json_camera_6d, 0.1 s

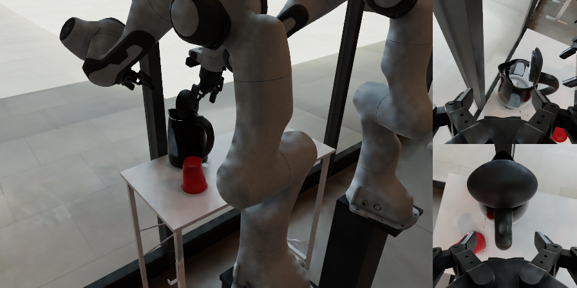R -45 -140 1216, -22 75 63, 65 -38 66, 85. L -253 -193 1176, 42 34 84, 87 12 -48, 85. Camera 739, 0 -87 -49
{"right": {"position": [-0.045, -0.140, 1.216], "rotation": [-0.732, -0.551, 0.401, 0.646, -0.375, 0.665], "gripper": 0.085}, "left": {"position": [-0.253, -0.193, 1.176], "rotation": [0.262, -0.935, 0.241, 0.868, 0.118, -0.483], "gripper": 0.085}}

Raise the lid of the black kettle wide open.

{"right": {"position": [-0.041, -0.148, 1.201], "rotation": [-0.736, -0.540, 0.408, 0.645, -0.378, 0.664], "gripper": 0.085}, "left": {"position": [-0.257, -0.190, 1.168], "rotation": [0.278, -0.933, 0.228, 0.859, 0.135, -0.494], "gripper": 0.085}}
